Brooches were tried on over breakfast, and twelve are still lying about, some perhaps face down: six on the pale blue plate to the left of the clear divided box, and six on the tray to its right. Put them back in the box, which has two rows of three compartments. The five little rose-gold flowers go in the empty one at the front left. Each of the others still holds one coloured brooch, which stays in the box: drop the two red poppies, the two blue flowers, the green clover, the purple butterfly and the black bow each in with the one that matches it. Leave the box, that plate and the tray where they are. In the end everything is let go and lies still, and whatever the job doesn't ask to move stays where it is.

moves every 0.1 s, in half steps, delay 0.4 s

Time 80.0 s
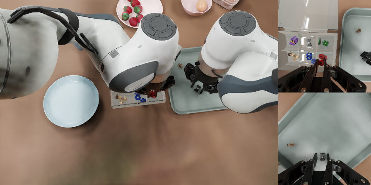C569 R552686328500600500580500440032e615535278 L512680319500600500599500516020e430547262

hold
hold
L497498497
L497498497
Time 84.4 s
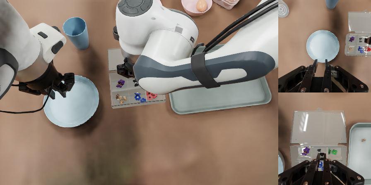C569 R500679333501600500599499511014e596559285 L445650308500600500599500515027e400517220

R503492500 L504504501
R505494497 L504504501
R507496495 L504504501
R507496495 L504504501
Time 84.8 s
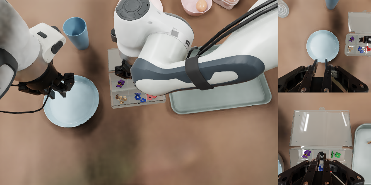C569 R498682334500600500599500512014e595562286 L445650308500600501599500515027e400517220

R507496495 L502504501
R508496497
R508496497
R508496497
R507496495500500500514
R508496494500500500507
R507486495500500500507
R505478497
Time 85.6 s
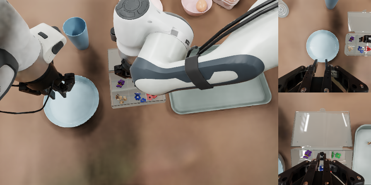C569 R498682334500600500599500512014e595562285 L446650307500600501599500515027e400517220

R510462501
R516452503
R544454514 L500498503
R567462524 L500498503
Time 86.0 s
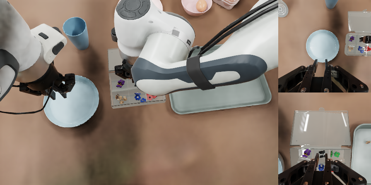C569 R499681334500600500599500512022e596560285 L446651307500600500599500515027e400517220

R602478535 L502498501
R622490542
R635498545495498503500
R638500542496498505500
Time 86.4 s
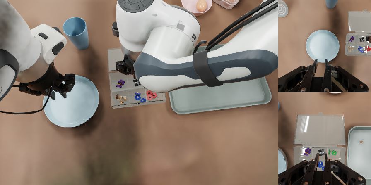C569 R501674335500600502599499513021e598556284 L446651307500600500599500515027e400517220

R624498534495498506500
R608496525495500506500
R572496512496500507500
R543496503496500507500
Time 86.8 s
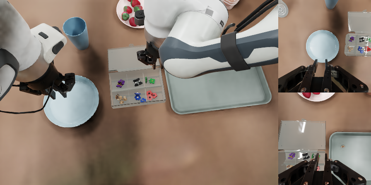C569 R520673343503600502599497513021e606548286 L446651308500600500599500515027e400517220

R512496495496500507500
R494498492496500507500
R485498493496502507500
R483498496496502507500
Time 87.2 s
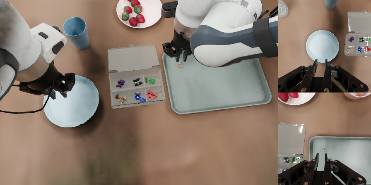C569 R538673349503600501599497514021e614541287 L446651308500600501599500515027e400517220

R483498496496502507500
R483498496496502507500
R486498498498500506500
R489498498
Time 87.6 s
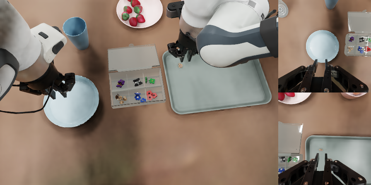C569 R540673349503600501599497515021e616540286 L446651308500600501599500515027e400517220

R493500499
R496500499
hold
hold
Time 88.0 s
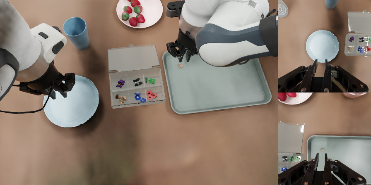C569 R539673349501600500599499514021e616540286 L446651308500600500599500515027e400517220

hold
hold
hold
hold
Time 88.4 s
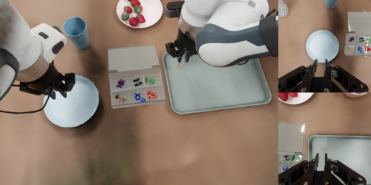C569 R538672348500600500599500514021e616540286 L446651308500600500599500515027e400517220

hold
hold
R497508503500500500509
R499512507500500500509
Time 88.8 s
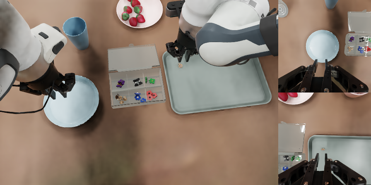C569 R538672349500600500599500514021e616540286 L446651308500600500599500515027e400517220

R499524510500500500508
R498536511
R498548511
R496558510
R496558510
R496556510
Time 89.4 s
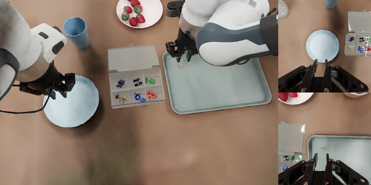C569 R538673349500600500599500514030e616540287 L446651308500600500599500515027e400517220

R498550511
R498542514
R498534514
R498528514
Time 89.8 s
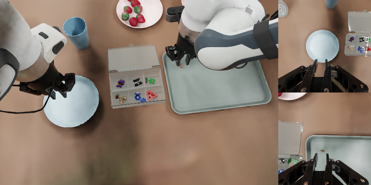C569 R539679348499600499599501514030e615543289 L446651308500600500599500515027e400517220

R498522514
R498518514
R498516514
R498514514
